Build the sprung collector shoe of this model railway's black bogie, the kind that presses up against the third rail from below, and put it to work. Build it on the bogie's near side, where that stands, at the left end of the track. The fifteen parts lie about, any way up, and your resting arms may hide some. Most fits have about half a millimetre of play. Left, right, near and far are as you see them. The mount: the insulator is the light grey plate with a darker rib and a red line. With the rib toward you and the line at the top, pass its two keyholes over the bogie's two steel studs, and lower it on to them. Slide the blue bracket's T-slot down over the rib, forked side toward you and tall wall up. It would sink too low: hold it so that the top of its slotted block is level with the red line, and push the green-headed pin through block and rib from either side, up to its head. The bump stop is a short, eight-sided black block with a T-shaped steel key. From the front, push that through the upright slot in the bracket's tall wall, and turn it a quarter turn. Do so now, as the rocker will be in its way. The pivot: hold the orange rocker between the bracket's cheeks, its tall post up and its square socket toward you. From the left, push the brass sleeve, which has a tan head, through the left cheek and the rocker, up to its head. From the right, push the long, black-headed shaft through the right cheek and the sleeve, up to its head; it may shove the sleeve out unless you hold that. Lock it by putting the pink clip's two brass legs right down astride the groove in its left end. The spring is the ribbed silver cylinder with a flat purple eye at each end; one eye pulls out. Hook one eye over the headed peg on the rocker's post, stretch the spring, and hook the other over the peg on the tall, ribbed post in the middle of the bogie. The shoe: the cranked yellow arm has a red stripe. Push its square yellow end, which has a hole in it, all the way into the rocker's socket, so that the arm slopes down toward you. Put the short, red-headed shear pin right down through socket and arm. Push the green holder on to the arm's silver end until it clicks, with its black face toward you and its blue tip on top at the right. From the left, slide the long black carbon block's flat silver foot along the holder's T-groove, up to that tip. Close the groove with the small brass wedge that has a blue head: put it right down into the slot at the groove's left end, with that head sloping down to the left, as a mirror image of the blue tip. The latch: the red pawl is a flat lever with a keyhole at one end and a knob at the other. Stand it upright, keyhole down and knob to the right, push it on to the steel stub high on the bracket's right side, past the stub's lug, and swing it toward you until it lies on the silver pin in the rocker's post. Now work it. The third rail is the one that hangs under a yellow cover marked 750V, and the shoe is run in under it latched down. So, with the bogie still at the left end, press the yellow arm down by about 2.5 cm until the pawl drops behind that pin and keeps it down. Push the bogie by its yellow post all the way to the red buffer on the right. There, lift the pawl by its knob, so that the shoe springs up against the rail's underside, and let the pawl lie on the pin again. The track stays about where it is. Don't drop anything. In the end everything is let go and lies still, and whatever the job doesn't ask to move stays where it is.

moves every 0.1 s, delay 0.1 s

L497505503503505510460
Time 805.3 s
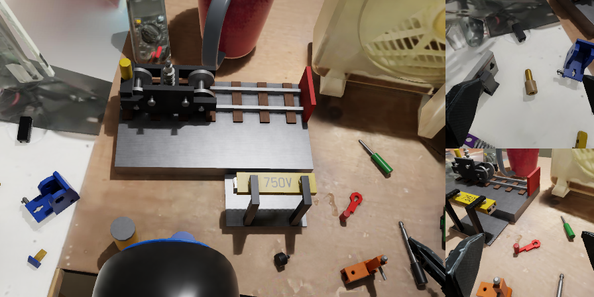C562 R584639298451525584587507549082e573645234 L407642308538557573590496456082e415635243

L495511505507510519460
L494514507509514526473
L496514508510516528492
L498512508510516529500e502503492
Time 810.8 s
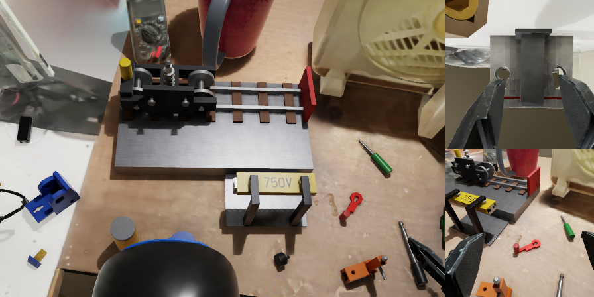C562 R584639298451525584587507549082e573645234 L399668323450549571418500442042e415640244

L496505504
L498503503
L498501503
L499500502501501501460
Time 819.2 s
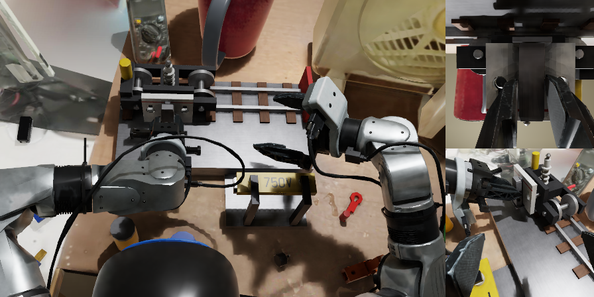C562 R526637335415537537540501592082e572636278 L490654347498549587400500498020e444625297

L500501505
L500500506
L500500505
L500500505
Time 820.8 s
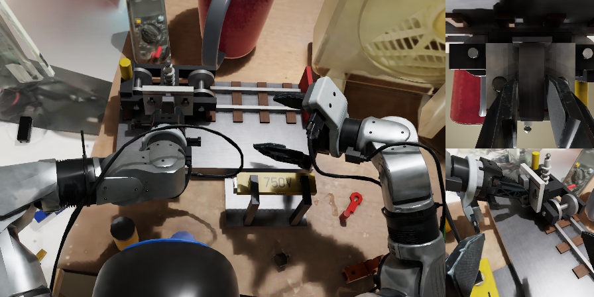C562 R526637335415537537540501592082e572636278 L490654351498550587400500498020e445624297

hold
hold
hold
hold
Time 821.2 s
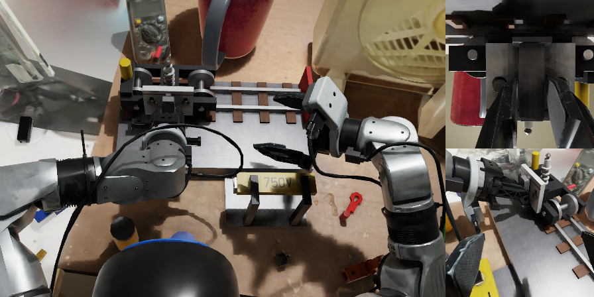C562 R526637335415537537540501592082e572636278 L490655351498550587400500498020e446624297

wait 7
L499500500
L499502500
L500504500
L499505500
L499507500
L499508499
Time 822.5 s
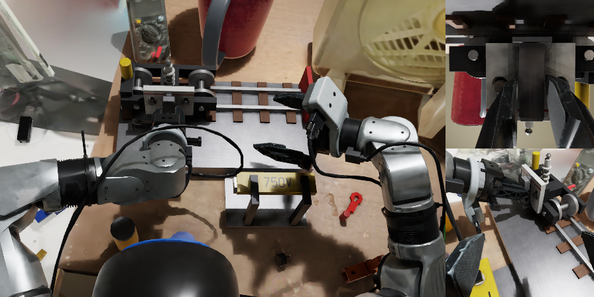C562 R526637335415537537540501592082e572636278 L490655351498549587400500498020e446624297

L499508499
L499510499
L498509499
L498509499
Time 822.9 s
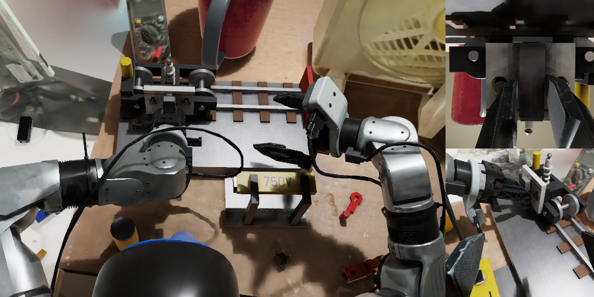C562 R526637335415537537540501592082e572636278 L490655352498548588400500498020e446625298

L498509498
L498509498
L498509498
L498509498
L498509498
L498509498
L498509498
L498509498
L498509498
L498509498
L498509498
L498507499
L498506499
L498504499
L498502499498500500490
L498501499
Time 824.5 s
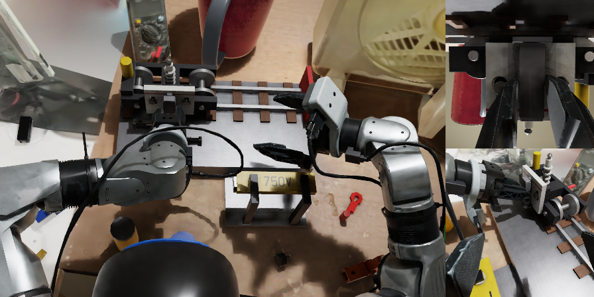C562 R526637335415537537540501592082e572636278 L490655352498548588400500498020e446625298

L498500499
hold
hold
hold
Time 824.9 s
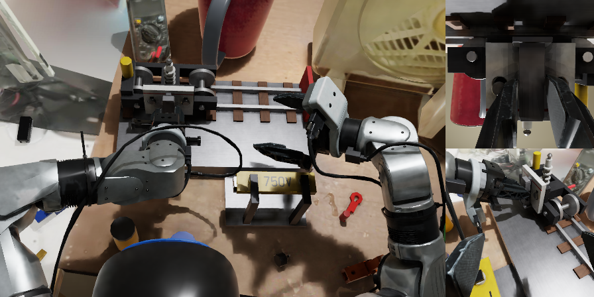C562 R526637335415537537540501592082e572636278 L490655352498549587400500498020e446624297

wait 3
L500502500
L500503501
L501505501
L501507501
L500508501
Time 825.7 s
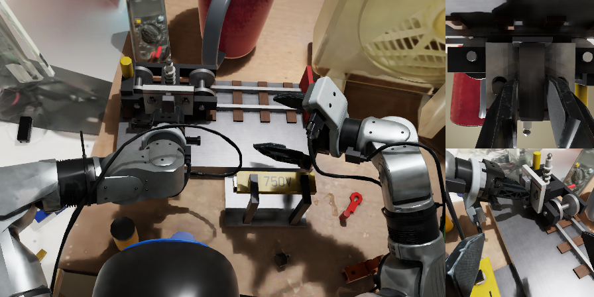C562 R526637335415537537540501592082e572636278 L490655352499549587400500498020e445624297

L500508501
L499507500
L499507500
L500506500
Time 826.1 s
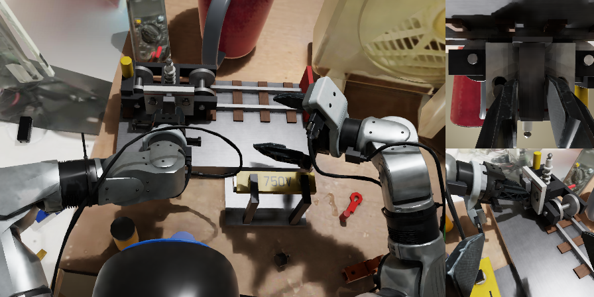C562 R526637335415537537540501592082e572636278 L490656352499549587400501498020e446625298

L499506500
L499506500
L499506500
L499505500
L499505500
L500503500
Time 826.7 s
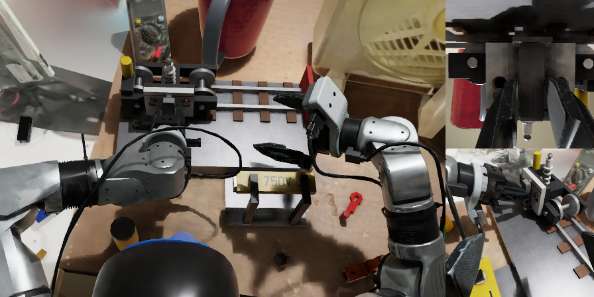C562 R526637335415537537540501592082e572636278 L490657352499549587400501498020e446626298

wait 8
L500500500
L500501500500500500514
L500501500500500500511
L500500500500500500509
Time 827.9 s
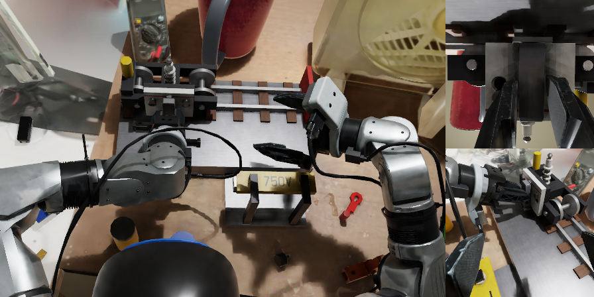C562 R526637335415537537540501592082e572636278 L490657352498549587400500498025e446626298

hold
hold
L501500499
L501500499
L502500499
L501500499
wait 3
L501496493
L501493486
L502488477500500499530
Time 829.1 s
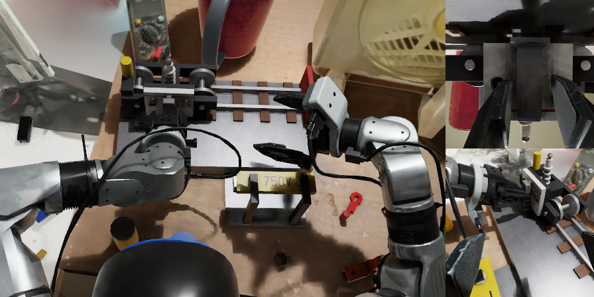C562 R526637335415537537540501592082e572636278 L489657351498549587400500497030e445626297

L503483471500500497530
L503490477496497487518
L502500484492495477500
L499505491490491471500
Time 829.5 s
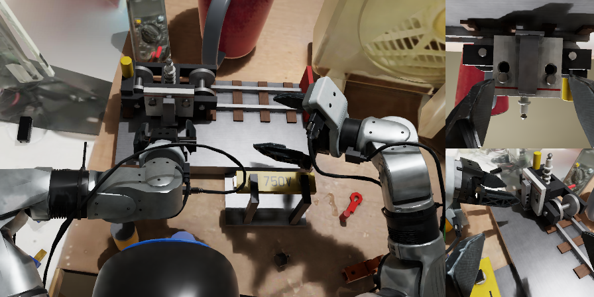C562 R526637335415537537540501592082e572636278 L489654343500551586400507495059e443625296

L499503492491490470500e488508494
L497500493491489470500e489505494
L494500492491487471500
L491500491489486472500
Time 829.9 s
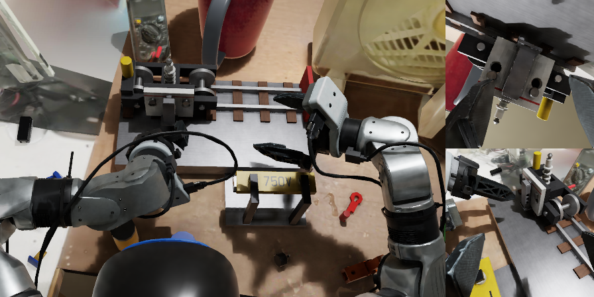C562 R526637335415537537540501592082e572636278 L487655341508560580410539480060e438628294

L491497491490485472500
L488495490489484472500
L487494488488484473500
L485494486487484474500
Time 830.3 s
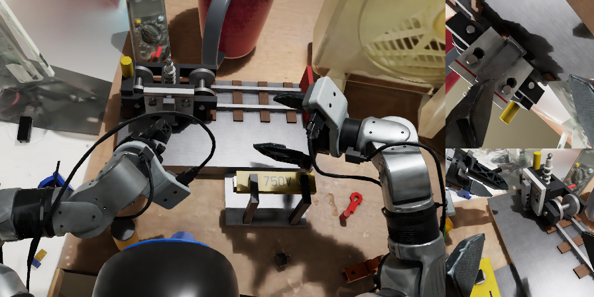C562 R526637335415537537540501592082e572636278 L482655338513567573432560457060e433631291

L485494485486484475500
L484495483485484475500e486498487
L483495481485484476500e485497484
L482497478483485476500
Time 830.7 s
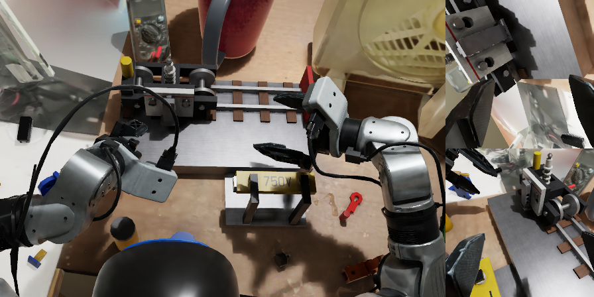C562 R526637335415537537540501592082e572636278 L476653333520574565463567435060e428633286

L483498477483486475500
L481496477483486475500
L480494476484487475500
L477495475485487476500
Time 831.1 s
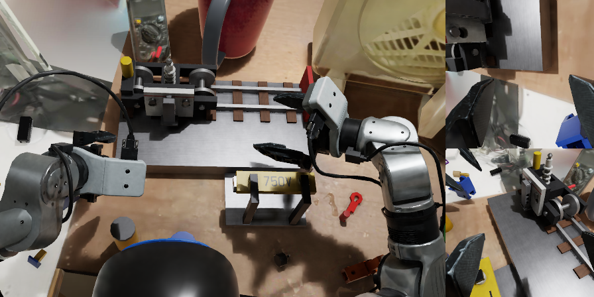C562 R526637335415537537540501592082e572636278 L468654325531579552495556417060e422635278

L475496475485486476500e483506462
L473497477486486478500e485504461
L473499478487486478500
L473504483488485478500
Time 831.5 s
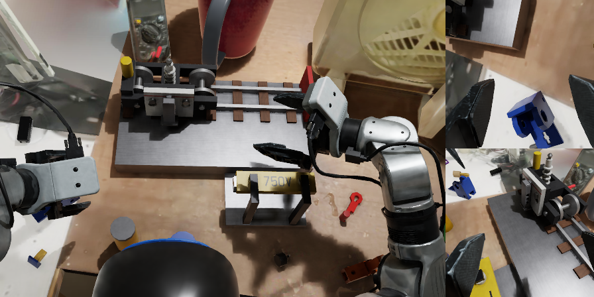C562 R526637335415537537540501592082e572636278 L458655316543580542525535410060e417639266

L469507487488483479500
L468513494490480481500e499512472
L467518498490478483500e500510475
L472516501493480487500
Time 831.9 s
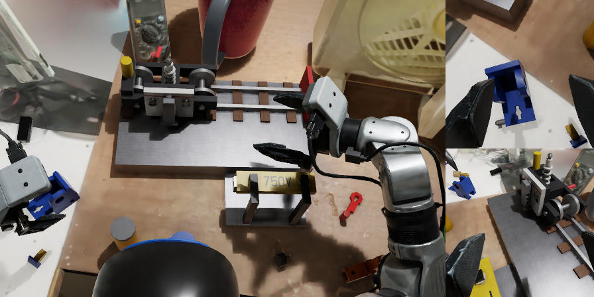C562 R526637335415537537540501592082e572636278 L447661312553574541551511415060e416645255

L476513503496482490500
L486509501497490495500
L493505500498495498500
L497502499
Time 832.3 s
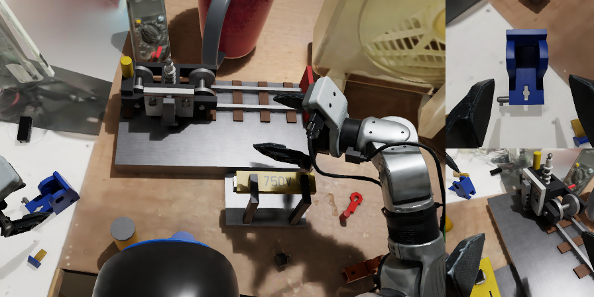C562 R526637335415537537540501592082e572636278 L440665313553570548567500426060e417648251

L499502498
L499502498
L499503498
L499503498
L499503498
L500503498
L500503498
L500503498
L500502497
L500502497
L502508499
L503514501
L505519502
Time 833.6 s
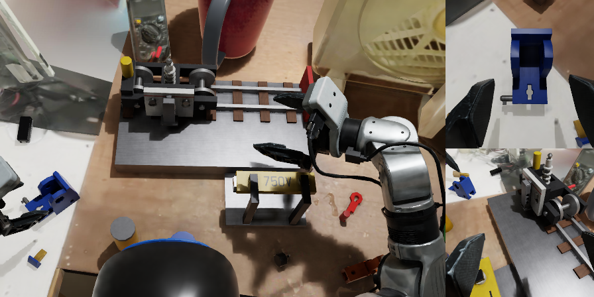C562 R526637335415537537540501592082e572636278 L439665313553570549568500427060e417649251

L506519502
L507518503
L508517504
L508514504
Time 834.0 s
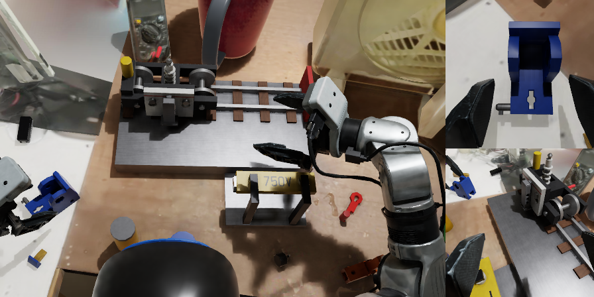C562 R526637335415537537540501592082e572636278 L441671315553570549568500427060e418652251

L507513503
L505510501
L504509500
L503506499
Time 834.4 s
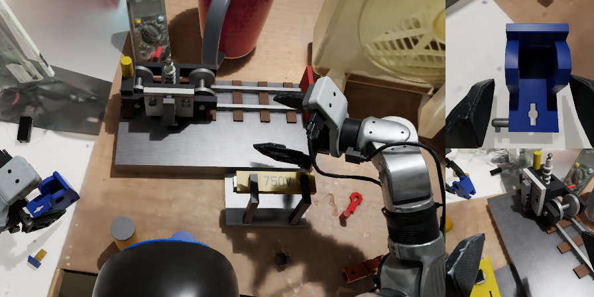C562 R526637335415537537540501592082e572636278 L443674317552570549568500427060e419653253

L503505499
L502504498498501501460
L502504498498501501460
L501503497498501501460
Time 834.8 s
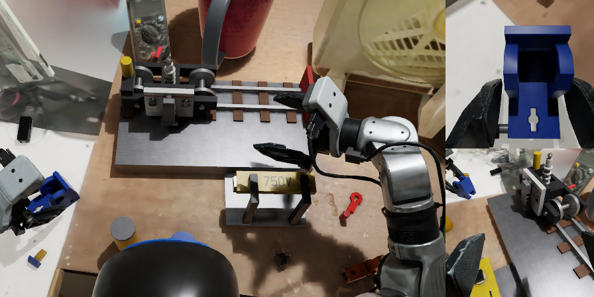C562 R526637335415537537540501592082e572636278 L444674317553570548568500426043e419654253

L500503497498501501462
L500504496498501501462
L501504497499501500462
L501503497
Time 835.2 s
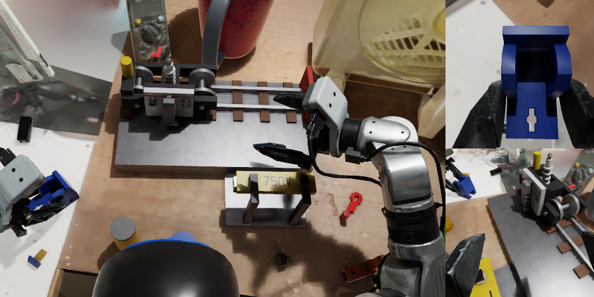C562 R526637335415537537540501592082e572636278 L444674317552570548568500426039e419653254

L501503497
L500503496
L500503496
L500503497
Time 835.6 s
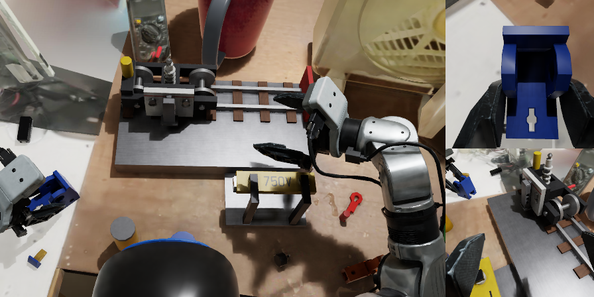C562 R526637335415537537540501592082e572636278 L444674318553570548567500426039e419653254

L500503497
L500503497
L501504497
L501503497
L501503497
L501504496
L501504497
L501503497
L501495497
L501487497
L508480503503508509490
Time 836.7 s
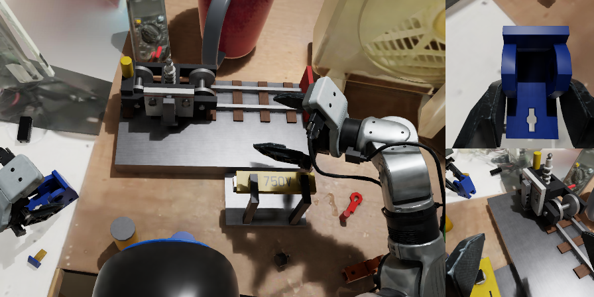C562 R526637335415537537540501592082e572636278 L443673318552570548568500427039e419652254

L515478509508515517490
L519482512510520522490
L519486511510521523490
L518488510510521524490
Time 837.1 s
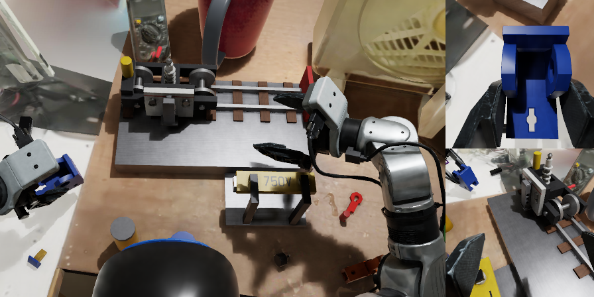C562 R526637335415537537540501592082e572636278 L448663322547574549553521418039e417645261

L518490509510522524490
L518493509509523523490
L518494510509523523490
L517495511508523523490
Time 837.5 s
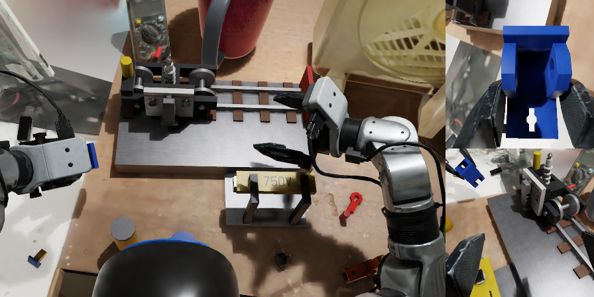C562 R526637335415537537540501592082e572636278 L455656327539578550520545413039e418638268

L516495511508523522490
L516494512509523521490
L515492513510523521490
L514487515511523521490
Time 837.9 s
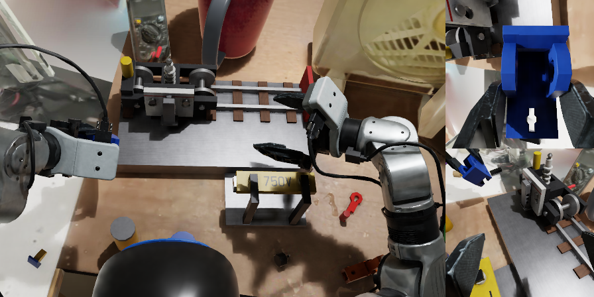C562 R526637335415537537540501592082e572636278 L463651332533580550482557420039e421634276

L514484516511522522490e511482517
L514482516512521522490e512479516
L514482516512521522490
L516484516512521522490
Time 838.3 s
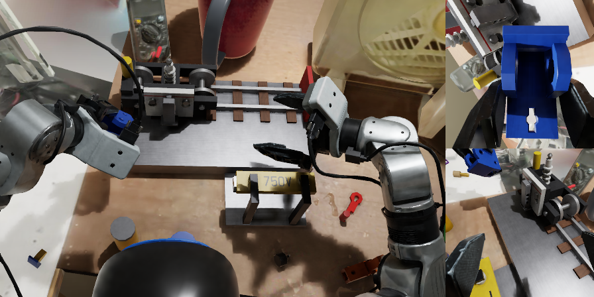C562 R526637335415537537540501592082e572636278 L469643337528579555447560441039e425628283

L516481516512520522490
L518483515512518524490
L520486515511517525490e523475514
L521492514509516526490e525474513
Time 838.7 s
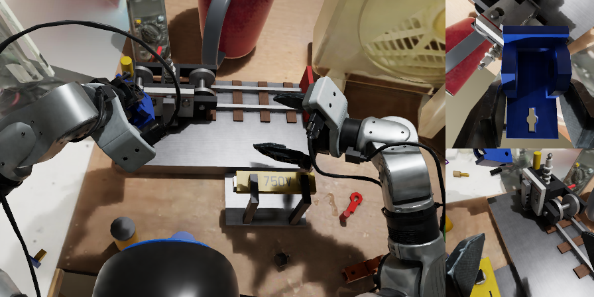C562 R526637335415537537540501592082e572636278 L477635343522576562420550467039e433622289

L520497513507515527490
L520505511506514528490
L517504511506512528490
L512503509506509525490
